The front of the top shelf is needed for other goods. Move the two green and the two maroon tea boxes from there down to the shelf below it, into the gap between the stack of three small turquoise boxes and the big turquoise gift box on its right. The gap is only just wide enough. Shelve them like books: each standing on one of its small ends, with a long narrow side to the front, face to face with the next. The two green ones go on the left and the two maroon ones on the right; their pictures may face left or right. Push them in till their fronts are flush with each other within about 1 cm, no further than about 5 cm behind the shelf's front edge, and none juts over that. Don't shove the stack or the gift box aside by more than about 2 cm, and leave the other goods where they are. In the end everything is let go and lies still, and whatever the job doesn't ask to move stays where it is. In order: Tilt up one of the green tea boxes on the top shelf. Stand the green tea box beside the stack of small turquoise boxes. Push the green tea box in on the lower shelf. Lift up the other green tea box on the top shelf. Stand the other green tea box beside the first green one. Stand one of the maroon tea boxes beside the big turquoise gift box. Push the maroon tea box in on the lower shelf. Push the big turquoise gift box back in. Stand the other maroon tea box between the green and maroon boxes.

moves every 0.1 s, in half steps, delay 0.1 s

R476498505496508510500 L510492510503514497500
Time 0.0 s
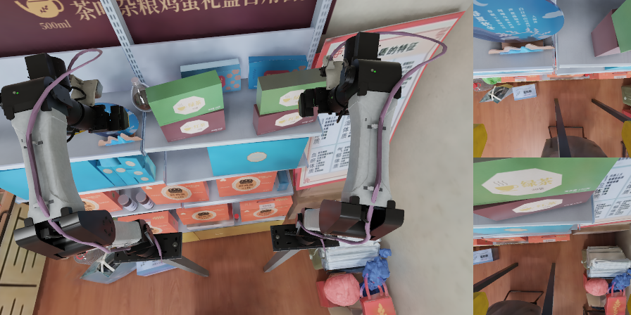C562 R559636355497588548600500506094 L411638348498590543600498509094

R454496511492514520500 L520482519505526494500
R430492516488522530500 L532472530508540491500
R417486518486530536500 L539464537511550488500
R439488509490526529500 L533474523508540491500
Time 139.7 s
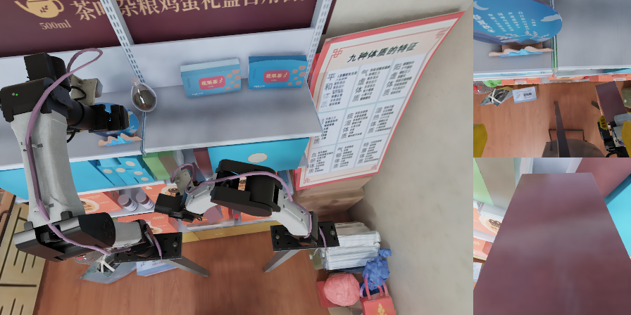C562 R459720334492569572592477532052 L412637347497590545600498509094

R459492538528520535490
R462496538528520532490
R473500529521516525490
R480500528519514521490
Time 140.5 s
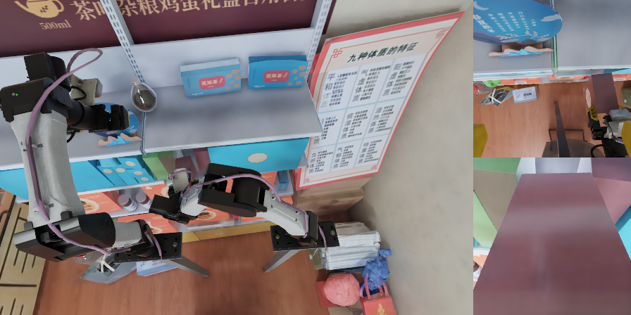C562 R451720340490555583598492517052 L412637347497590545600498509094

R485498527519514518490
R489498523516510515490
R494496519513508512490
R496496516510506510490
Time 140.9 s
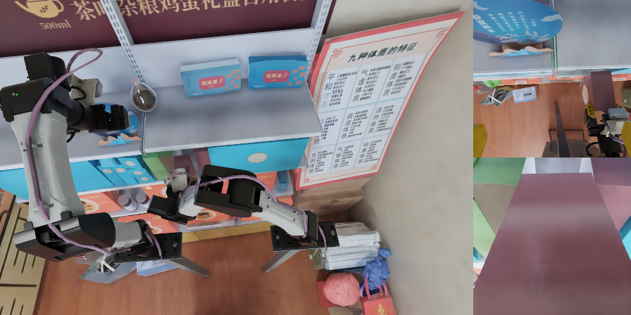C562 R449721342490550586599495514052 L412637347497590545600498509094

R499498513509506508490
R499500513507506507490
R500502511507506507490
R500502508506504505490
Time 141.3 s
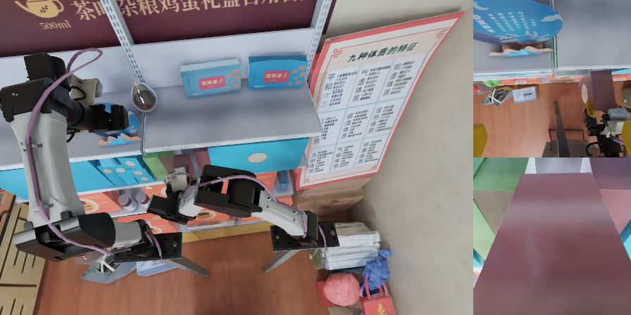C562 R448720342490548587599497513052 L412637347497590545600498509094

R499500507
R500498506
R502500504
hold
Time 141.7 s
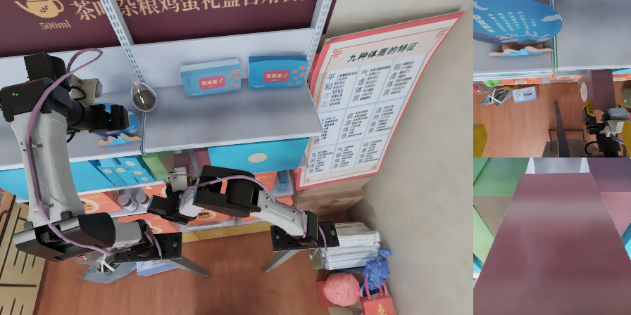C562 R448720343490546588599499511052 L412637347497590545600498509094

hold
R501504499
R501504499
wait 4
R501502501
R502502504
R500502508
R499504516501500499490
R496504519
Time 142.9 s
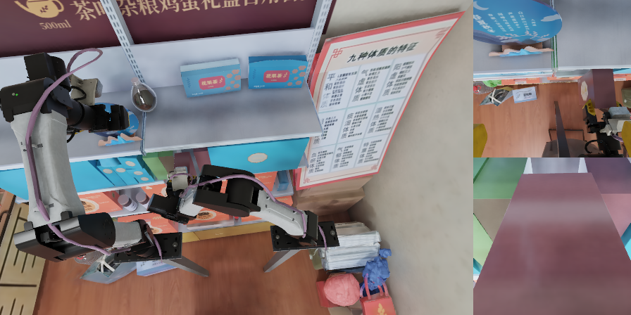C562 R448720344491546588599499511052 L412637347497590545600498509094

R494502519503498500490
R491498519
R488494519504498504490
R486494520506498505490
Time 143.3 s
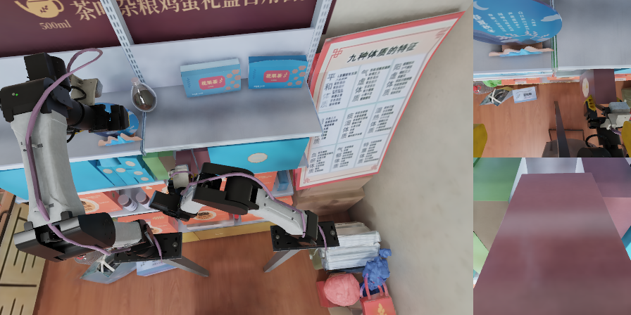C562 R449722347492545589599497510052 L412637347497590545600498509094

R486496520504498504490
R486496520504498504490
R485494522504498504490
R481492526506498505490
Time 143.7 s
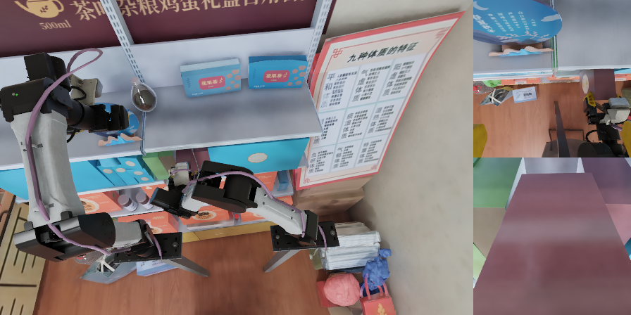C562 R449722350492544590599497510052 L412637347497590545600498509094

R480492528507498507490
R480490533509498505490
R480490533509498505490
R481488537509498505490
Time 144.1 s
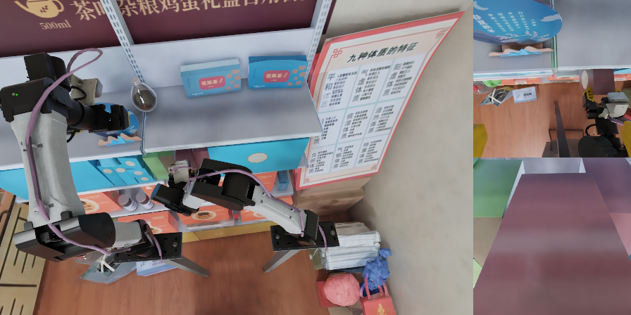C562 R448723354492541591599497510052 L412637347497590545600498509094

R481488537510498507490
R481488537510498507490
R481488537510498507490
R480488536510496507490
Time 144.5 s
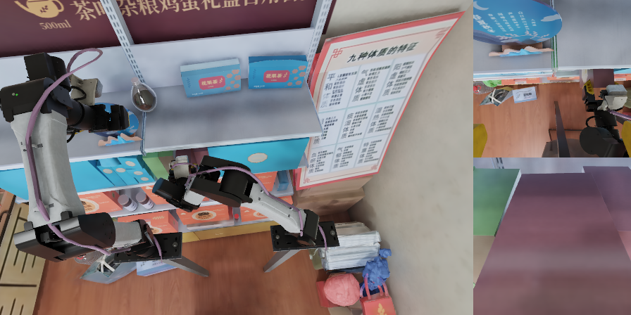C562 R448724359492538592599497510052 L412637347497590545600498509094

R481486537510496507490
R480494530507496507490
R480498525504496507490
R479502519503496506490
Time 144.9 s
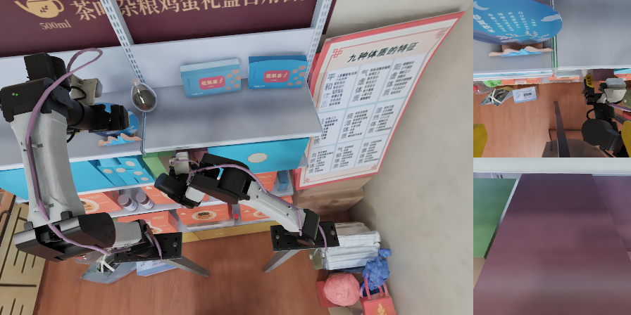C562 R447724365492535593600497509052 L412637347497590545600498509094

R482504510502496507490
R483506506500496506490
R483508503500496506490
R483508503500496506490
